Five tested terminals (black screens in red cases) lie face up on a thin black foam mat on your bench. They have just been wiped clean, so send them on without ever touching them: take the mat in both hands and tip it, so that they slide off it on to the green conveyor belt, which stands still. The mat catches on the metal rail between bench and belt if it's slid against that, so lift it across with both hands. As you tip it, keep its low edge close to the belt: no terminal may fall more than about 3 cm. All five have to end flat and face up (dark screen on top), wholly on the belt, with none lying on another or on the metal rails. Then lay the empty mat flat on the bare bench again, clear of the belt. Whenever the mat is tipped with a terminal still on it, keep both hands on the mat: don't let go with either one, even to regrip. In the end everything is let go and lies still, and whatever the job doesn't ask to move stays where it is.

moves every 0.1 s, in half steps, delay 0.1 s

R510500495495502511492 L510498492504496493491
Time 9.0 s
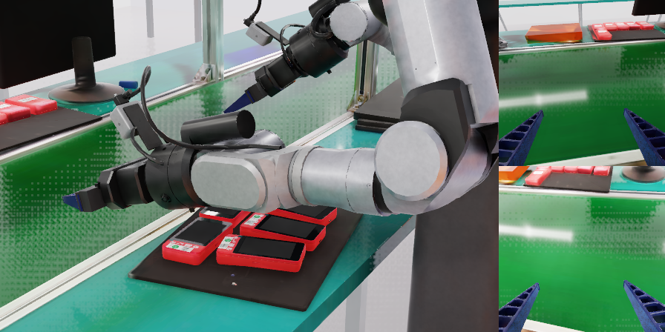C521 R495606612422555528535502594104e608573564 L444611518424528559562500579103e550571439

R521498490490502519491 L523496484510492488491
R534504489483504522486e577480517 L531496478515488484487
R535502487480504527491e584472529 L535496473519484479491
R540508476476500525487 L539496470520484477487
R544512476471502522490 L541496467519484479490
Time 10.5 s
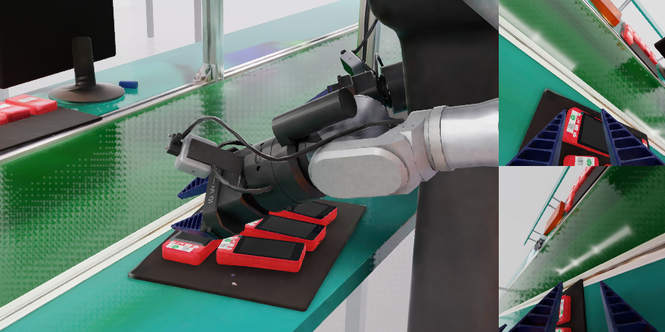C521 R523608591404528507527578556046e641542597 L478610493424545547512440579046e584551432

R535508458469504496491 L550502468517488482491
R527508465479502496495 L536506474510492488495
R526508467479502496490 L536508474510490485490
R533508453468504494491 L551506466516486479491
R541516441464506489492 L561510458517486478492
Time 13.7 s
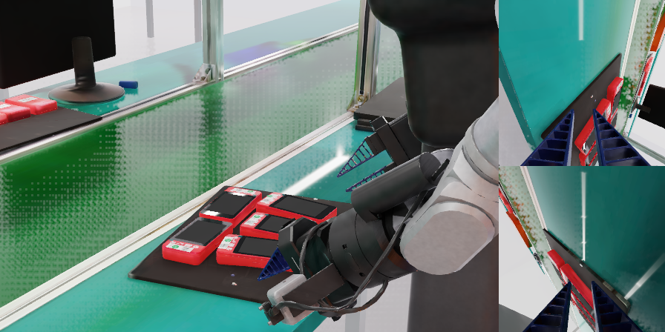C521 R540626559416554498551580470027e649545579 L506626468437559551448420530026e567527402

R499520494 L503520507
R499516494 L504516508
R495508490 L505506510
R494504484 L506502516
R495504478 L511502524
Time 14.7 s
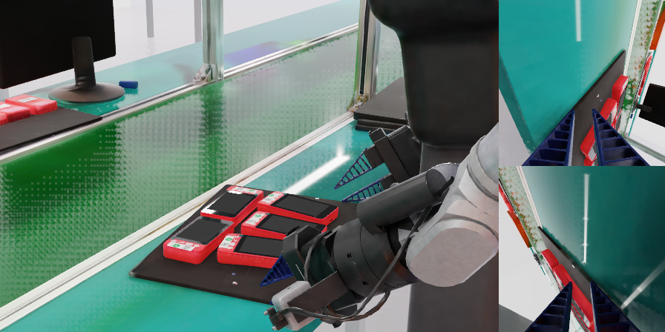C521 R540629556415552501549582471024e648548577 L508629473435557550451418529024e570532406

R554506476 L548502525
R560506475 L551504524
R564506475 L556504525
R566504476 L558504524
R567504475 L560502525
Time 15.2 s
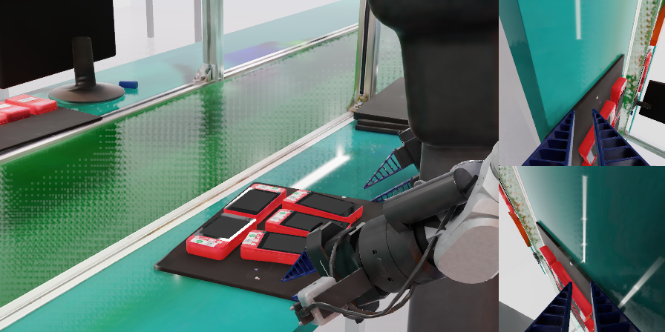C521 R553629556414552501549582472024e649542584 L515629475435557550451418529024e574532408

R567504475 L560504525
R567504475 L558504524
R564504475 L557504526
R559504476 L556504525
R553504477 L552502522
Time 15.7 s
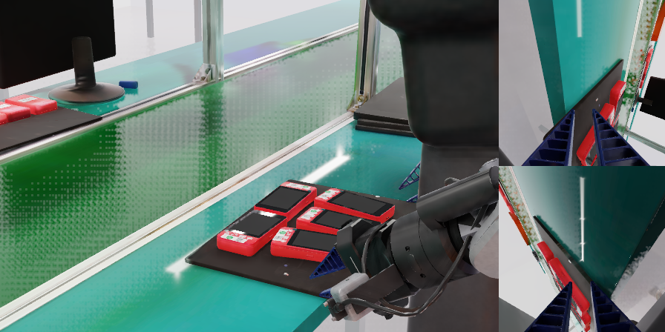C521 R567629555414552501549582471024e651537587 L524629477434557550451418529024e578531410

R544502476 L546502521
R537502476 L539502521
R533502493501498506509 L519500503508504503508
R531500511506498513509 L503498488513506509508
R519506510511500519506 L497506486515512517505
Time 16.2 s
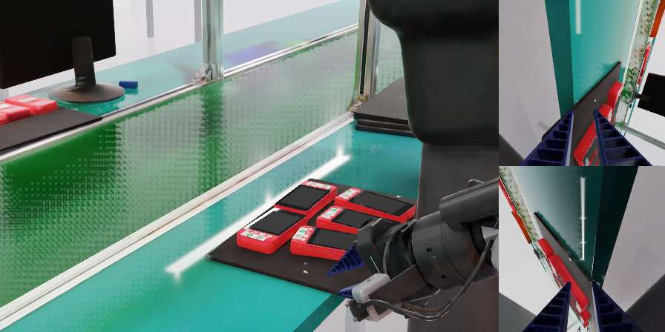C521 R576629555413549501547584472030e651537587 L530629478434554553453416526029e577532410

R508508510517502525500 L499510490518514524500
R506512502515502522500 L503514495516512520500
R508514503512502515500 L503516495511510517500
R504512501512502515500 L502512497510510514500
R504512501512502515500 L502512497510510514500
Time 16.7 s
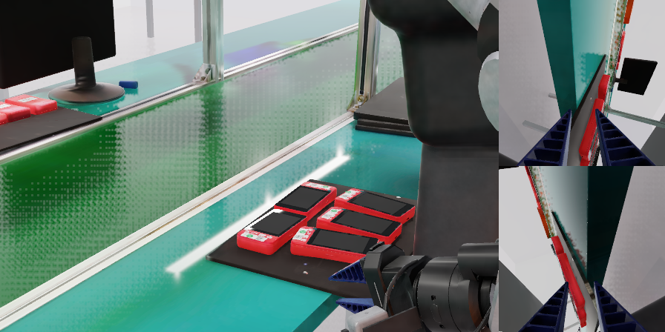C521 R578630556405531507529594482033e648547578 L529630476432533566471406517032e568544412

R503514502511502517500 L502514497512512515500
R503514502511502517500 L504516498512514515500
R498512492508502510500 L507514504506512509500
R493508486 L511510512502510504500
R485502478e502502475 L515502522
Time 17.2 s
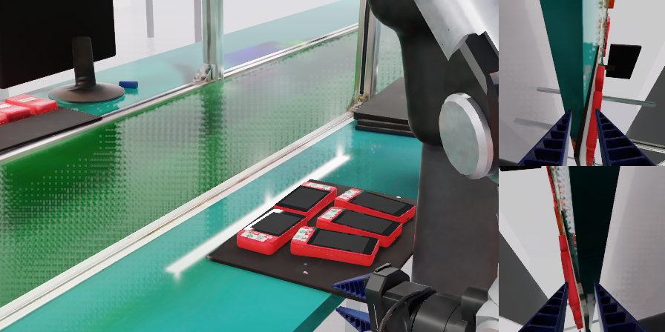C521 R578633555402518511517598489033e641557568 L530633477437519575483402511032e563555419

R485500476e505498474 L513500523
R492500487 L510500518
R492500490 L511500512
R490500486 L510500514
R490500486 L510500514
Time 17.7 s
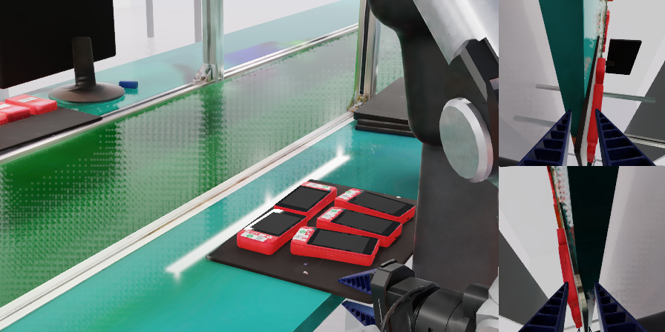C521 R575633550402518511517598489033e642557564 L533633481438518576484402510032e564556421

R493500488 L508500510
R493500488 L508500510e516496505
R493500486e505498482 L510500511e518496505
R494500487e506496480 L504500505
R497500501501504498467 L503500502498498499468
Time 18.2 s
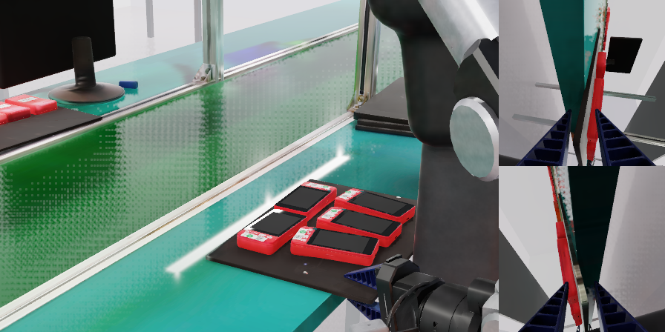C521 R573633547402518511517598489033e642557562 L535633484438518576483402510032e566556422

R501500503501502498467 L502500501500500500468
R502500501502500501481 L500500500500500500482
R501502503500500500491 L498502499500500500489
R502504504501500498492 L500502500498500499490
R503504502501500498492 L500502500498500499490
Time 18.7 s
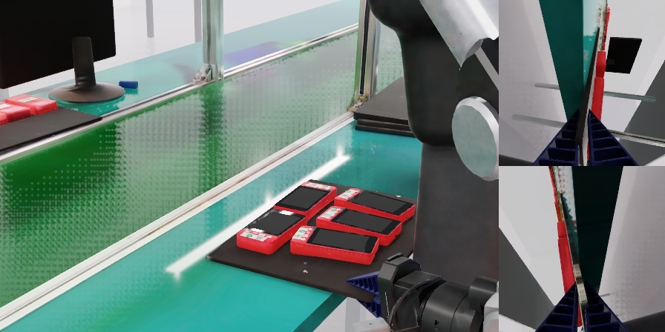C521 R573632546402517512516598489010e642557560 L535633484438518576483402510011e567556422

R502504501
R501504503
R502504504
R503504502
R502504501
R501504503
R502504504
R503504502
R502504501
R501504503
R502504504
R503504502
R502504501
R502492501503500502492 L500490500502500504490
R503480502506502506492 L498478499504500508490
R499468504504502508492 L494466501506500509490
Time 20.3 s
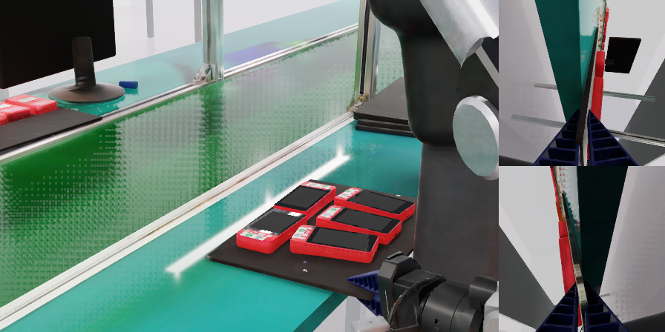C521 R573631546402516512515598491008e643557561 L535631484438517576485402509009e567555421

R498464506506502506494 L492462504504502508492
R491456511504502505500 L485454509503502507494
R484452513504502505500 L480450513504500505500
R475448520504502505500e532464509 L470446516504500505500
R467444521501502506500e529464510 L461442520506500506500
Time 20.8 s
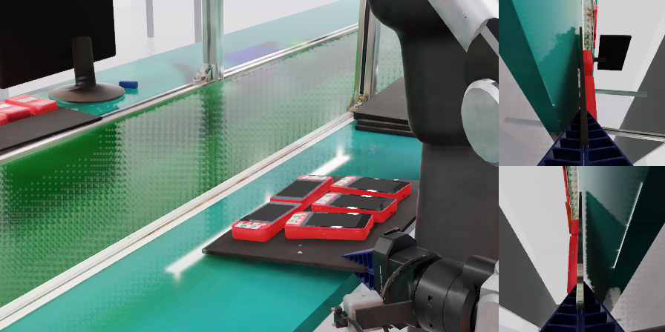C521 R571622548402512513511599494004e648551563 L532622486438513578489401508003e567550416

R457450529 L451448528505500503500
R448456535 L443454532
R441462538501502503498 L436460535
R440468540500504500498 L435466537502500501497
R454476530 L448472528
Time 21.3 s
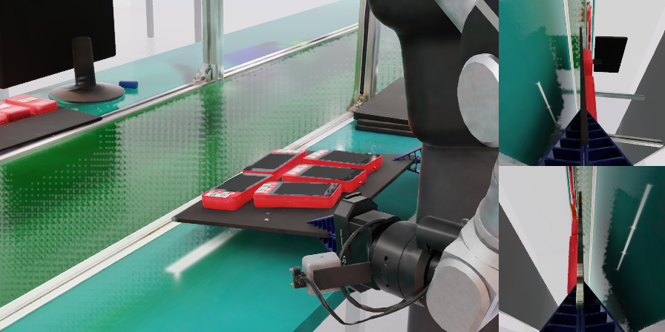C521 R559613555402512513511599493004e652545568 L520614494439513578489401508003e564545410

R452480533 L447476530
R441488538500500500498 L438484536502498501497
R441484538 L439482534
R443484537 L439482534
R438488540501502503498 L435486537502500501497
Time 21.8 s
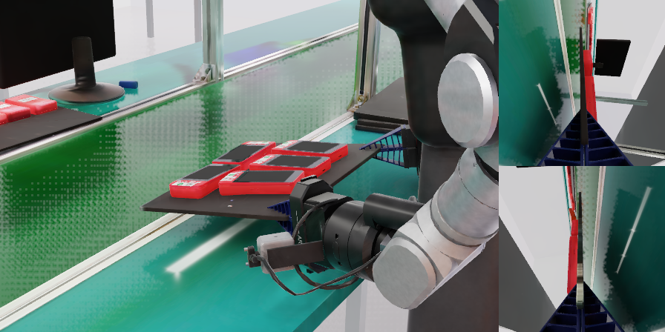C521 R546612562402514514514599492003e650546572 L508612501439515578487401509003e559547410

R433486544501502503498 L429482539
R431486543 L429482539
R433486544499500502498 L429484539503498502497
R433486544 L429484539503498499497
R454484530 L451482528
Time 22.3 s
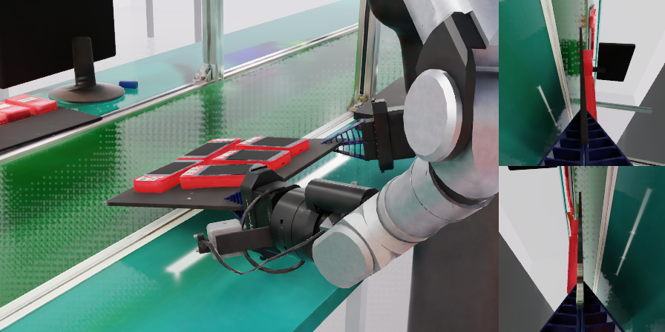C521 R531612572402517514516598491003e645551576 L492613511440518578485402510003e553552413

R453486531501502503498 L449482526
R441490538 L439488532502500501497
R430484545501502503498 L426482540
R456486531 L453482524
R459488530500502500498 L456486524502498501497
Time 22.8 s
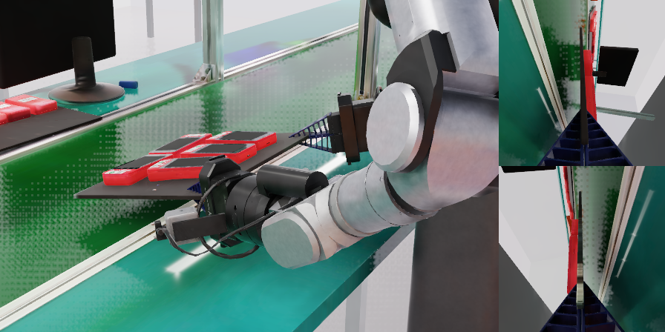C521 R518611579403518514516598490003e639556580 L479612519440519578484402511003e545558417

R444492538 L443490532
R437482542501500503498 L435480537503498502497
R438488540499500502498 L434484535502498501497
R438494540498502499498 L434492535501500498497
R445490536 L441488531502500501497
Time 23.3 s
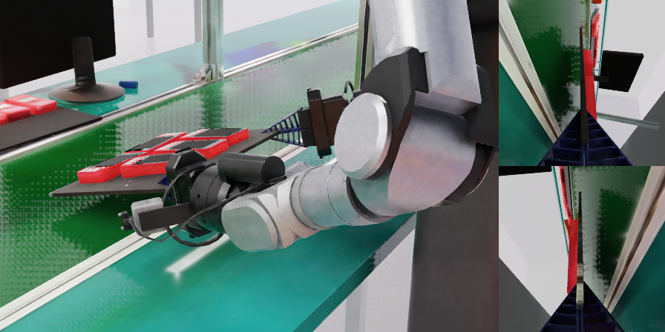C521 R506612587403521513520597488003e631560583 L467613526441522577480403513003e538562423

R444492538500502500498 L440488533500498500497
R438498543498500496498 L435494537499498497497
R448492535 L444488530
R452488533499502497498 L448484528499500497497
R450492536496502492498 L445490529497498493497
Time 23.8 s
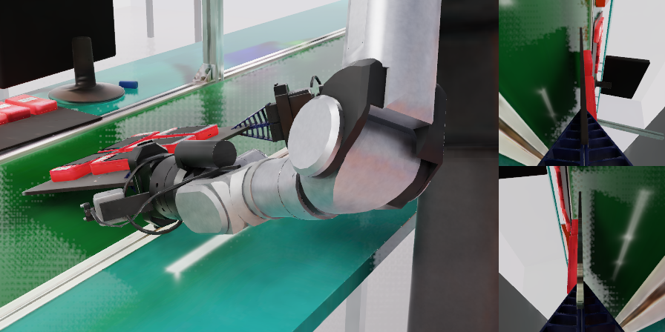C521 R493613595404526512524596486003e621564586 L454614534442527577476404515003e528566430

R450472536492502490498 L447468530495498490497
R456460534490502486498 L454458527493498486497
R465452527489502481498 L461448520490500482497
R469448525487502477498 L466444519488500478497
R473448523487502480498 L470442516489500481497
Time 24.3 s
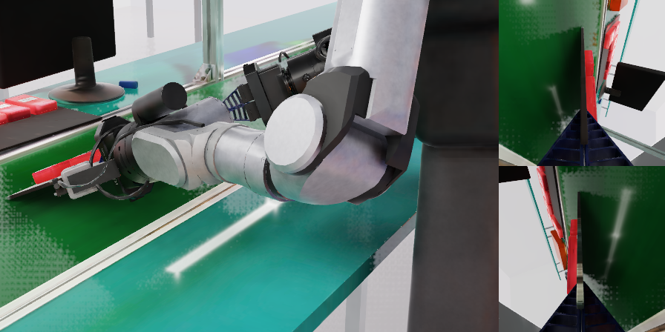C521 R482607601410541509539589477004e611568583 L444609540447543573461411524003e521567437

R476452522490500482498 L473446516489500483497
R477456521490500482498 L473450516489500483497
R475456520490500482498 L472452517489500483497
R474458521490500482498 L470454516491500485497
R474460521490500482498 L469456518491500485497
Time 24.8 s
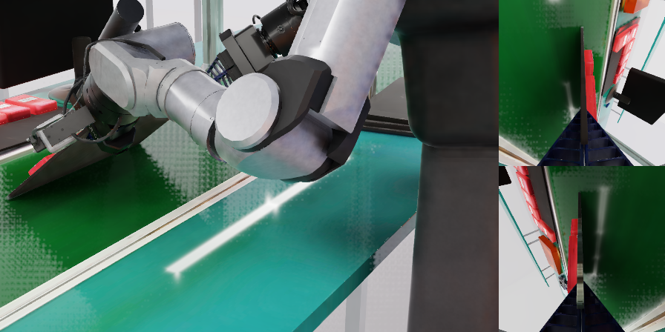C521 R477596604419559503555577467004e597567590 L438599543457561567445424534003e508564444

R471462522490500482498 L467456517491498485497
R470464524491500485498 L466458519491498485498
R480478516496502492498 L475472512496500492497
R492490509 L487484506
R499496504 L494492501e504504505
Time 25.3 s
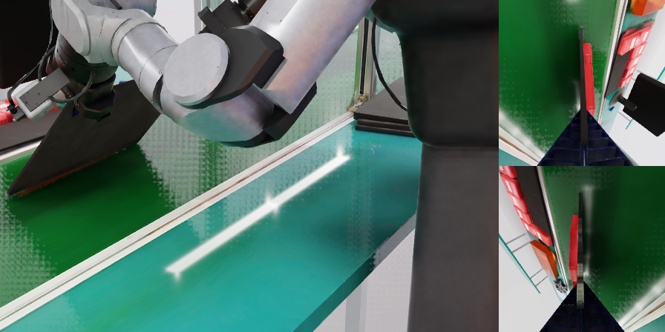C521 R471590608427569498564566461003e584561599 L433592546466571562436434540003e496557451

R499496504 L494492501
R498496506 L494492501
R498496506 L494494501
R498496506 L494494501
R498496506 L494494501
R498498506 L494494501
R498498506 L494494501
R499498504 L494494501
R499498504 L494494501
R499498504 L494494501
R499498504 L497496501
R499498504 L497496501
R499498504 L496496499
L496496499
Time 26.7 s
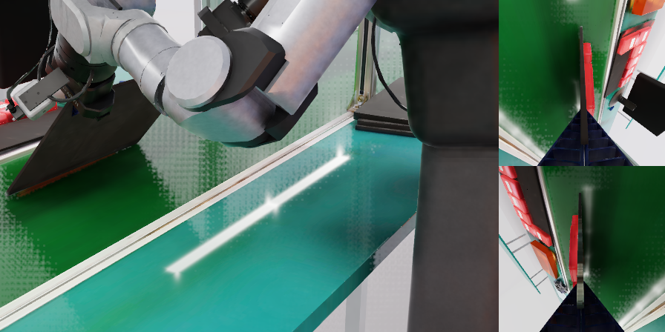C521 R471590608427569499564567461003e585561598 L433591547466570562436434540003e496558452

L497496501
L497496501
L496496499
L496496499
L496496499
R510500495 L507496493
R522500488 L519496486
R535504480 L530500479
R541506474 L536502474
R546506470 L541502470
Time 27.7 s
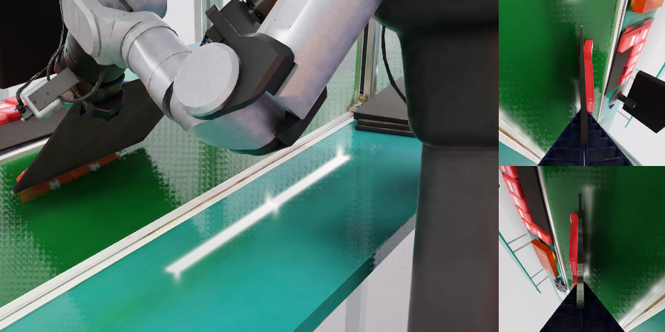C521 R476589606427568499563567461003e589563597 L438591544465570563436434539003e499559448

R550504468 L545502467
R554504466 L549502465501498503497
R555504464500498500498e552518465 L550502464
R559508462499498502498e555518460 L553506463
R560510460 L554506461499500502497
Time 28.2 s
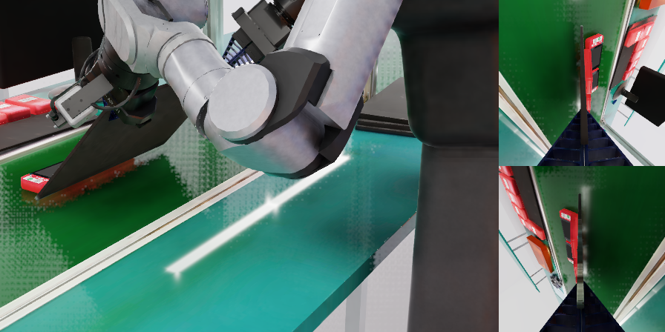C521 R488589598426568500563568462003e601566592 L450591537464569563437432538003e509562439

R561512458501500503498 L555510460501500506497
R563516458503500507498 L558516459503500507497
R545518467 L540514469e562508474
R544520469501500503498 L540516469503498507497e571506475
R552520465504500508498 L549518465505498510497
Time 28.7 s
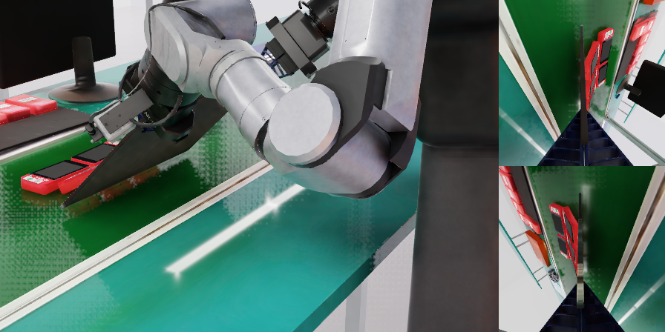C521 R501591590423564502559572465003e618566582 L463592529461565565441428536003e525564429

R555526464501500506498 L552524465503498507497
R555524464503502507498 L549522465503498507497
R560526460504502508498e578466422 L554524461503500509497
R559528462501500506498 L553526463503500507497
R555526464500500507498 L552526465504498508497
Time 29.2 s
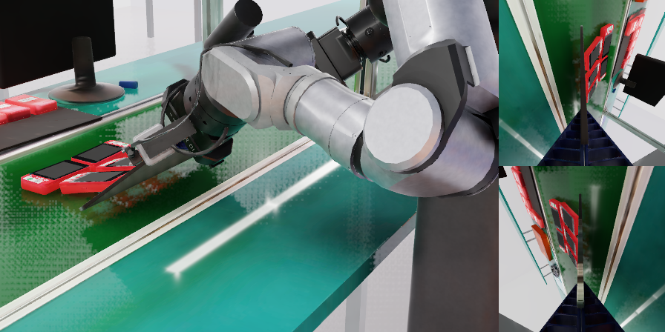C521 R514595582418556505552580469003e637560567 L476596521456558569448421532003e546559419

R559528462503500509498 L555526464505498510497
R559534462502502508498 L556532462504498508497
R561534461502502508498 L556532462506500509497
R565532459504500512498 L560532460507500512497
R557532463503500509498 L555532464506498509497e527454477
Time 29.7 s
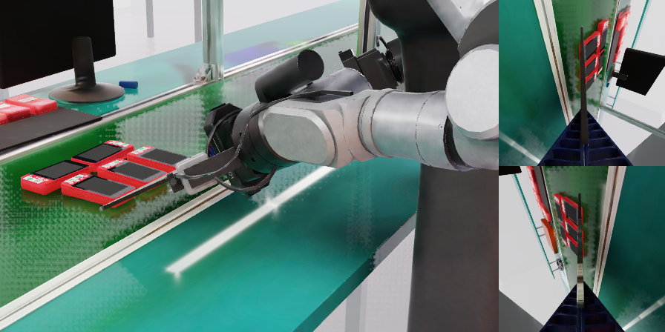C521 R527599575411545509541588476003e652546561 L488600513449546573458413525003e561548411

R557536463503502509498e521460533 L555534464505498510497
R560534460506502513498 L556532462507500514497
R555536464503500509498 L552534467506500509497
R552540467503500507498 L550538468504500508497
R555542467503502509498 L554540466507500512497
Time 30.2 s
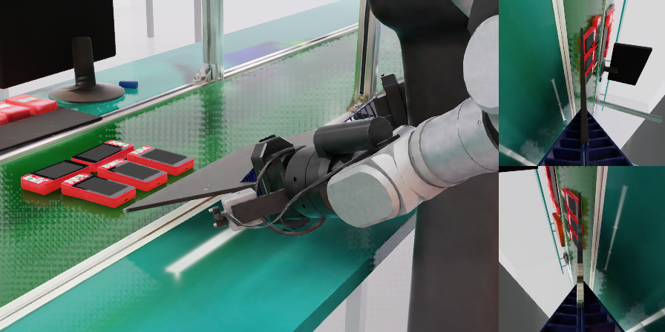C521 R540604567406532512529594483003e656538569 L501605506443533576470406518003e563540407

R556546465503502509498 L556544465506500509497
R554548469503502509498e484528499 L552544467506500509497
R550546471503502509498e483532493 L549542470506500509497
R543542475503500507498 L542540472504500508497
R531540482501502506498 L532538480502500504497
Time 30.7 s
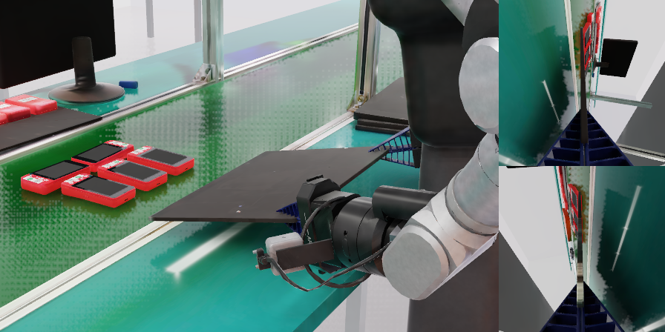C521 R553613558403518513517598491003e653543569 L514614497440519578483402510004e564544409

R522538488 L523536487501500503497
R517534492499502502498 L517532489502498501497
R513528494 L515528491502498501497
R512524493499502502498 L513524492
R510518495 L509516494500500500497
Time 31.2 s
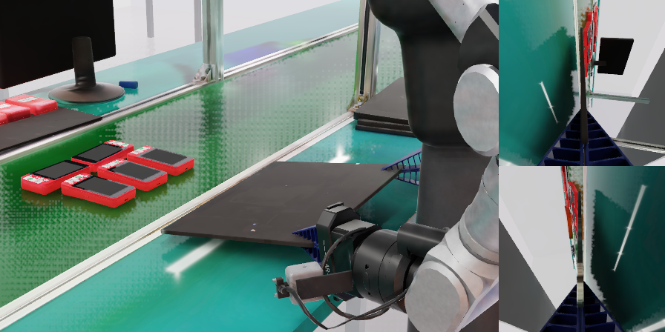C521 R557619556402514513513599493003e650549567 L517620495439515578487401509003e564549413

R507516497 L505516496
R506518499 L505518496
R506520499 L505518496
R507520497 L505520496500500500497
R504516498 L505516496
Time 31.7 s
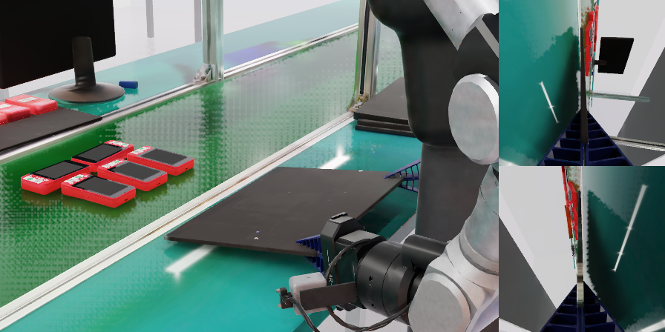C521 R558622556402513513512599493003e648551566 L518623495439514578488401508003e564551415

R503512499 L504510498
R503508499 L503506499
R503506499 L503504499
R503506499 L503504499
R503506499 L503504499
R502506501 L503504499
R502506501 L503504499
R503504499 L503504499
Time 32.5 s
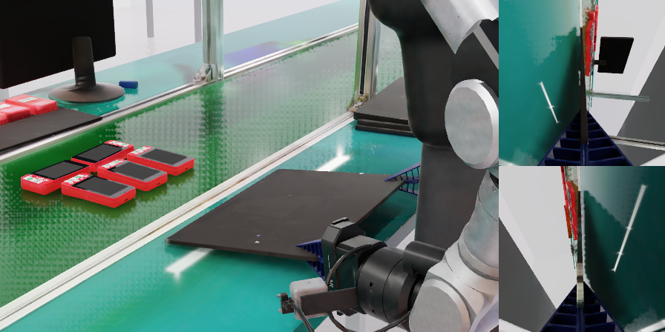C521 R558623556402513513513599493003e647552566 L519624494439514578488401508003e563552416

R503504499
R502504501
R503504499
R503504499
R503504499
R500506500494504494530 L500502500496500495529
R499508502492504490530 L497502501492500490529
R497502501488500482521 L497498501490500482520
R497502501482500476505 L499498504485500476500
R502504497480500472500 L506502502483500472500
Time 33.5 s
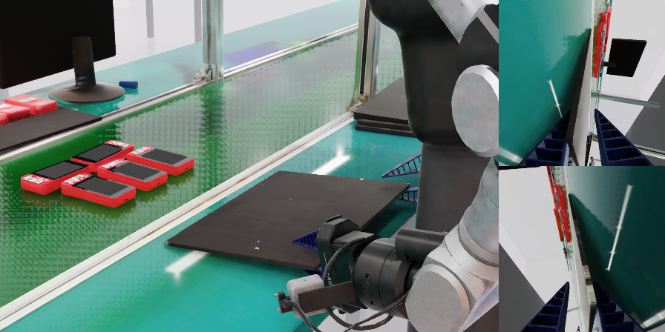C521 R558625556404525513523596486031e650548567 L518626494441526576477404515030e564547412

R505508492481500471500 L510504499484500470500
R513506487480500472500 L516506494484500470500
R517504485481502474500 L520502492484500473500
R525504480484502477500 L525500488485500478500
R529500478486500481500 L530498484489500481500
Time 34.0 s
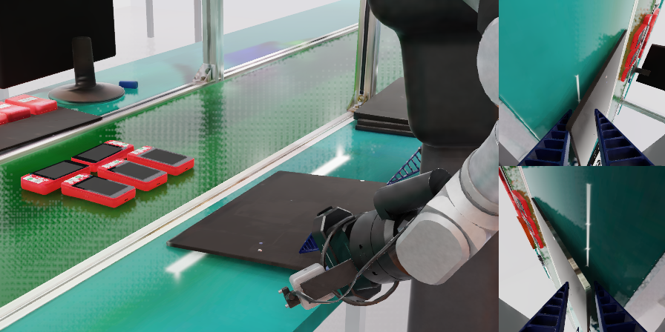C521 R562628554414551507547583471032e657537569 L522628492451553570453417530030e567536406

R535502475489500483500 L536498481491500485500
R538498475492502487500 L540498479492500487500
R539494473492500490500 L540492479495500490500
R538488475494500494500 L538486479497500493500
R522492481 L522490488
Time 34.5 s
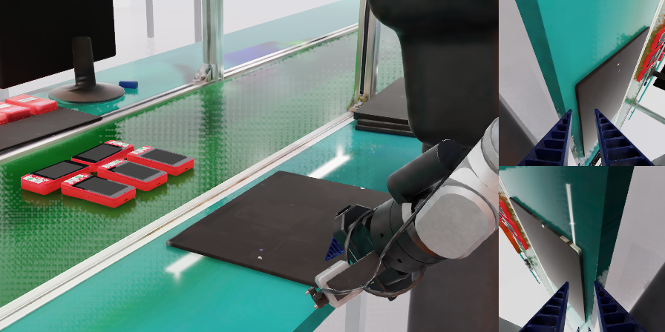C521 R571628549421561503556575465032e660529568 L531628486458563565444426536030e570528404

R513482484 L516480494
R511468490 L512466496
R511464490 L512462496
R507464493 L508464498
R503474495 L506474499
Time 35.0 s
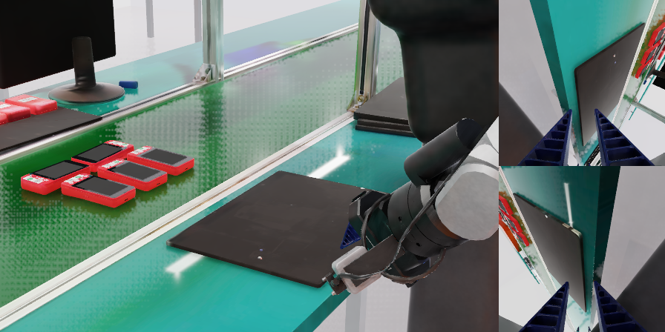C521 R575620546421562502557574464032e663523568 L536621484459564565443427536030e572520403

R501484496 L503482499
R499492497 L500490500
L499496502
hold
hold
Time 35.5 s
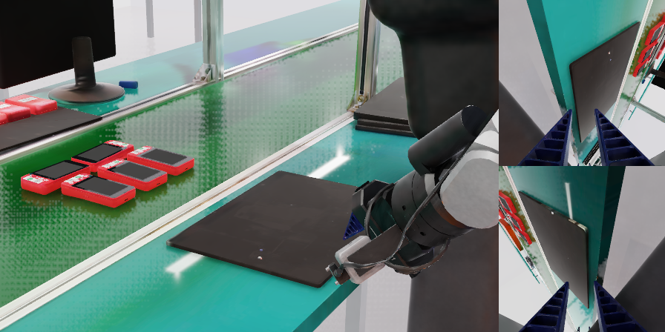C521 R575619546421562502557574464032e663520568 L536619484459564565443427536030e572518402

hold
hold
hold
hold
hold
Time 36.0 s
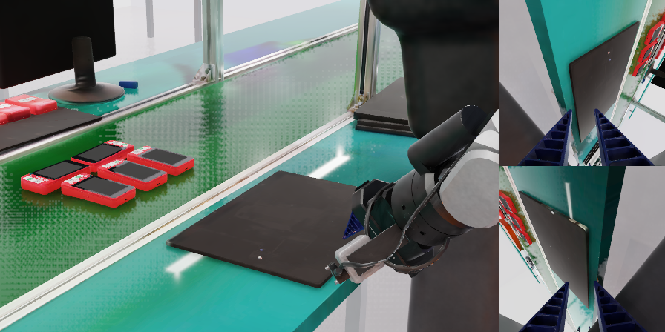C521 R575618546421562502557574463032e663520568 L536619484459564565443426536030e572518402

hold
hold
hold
hold
hold
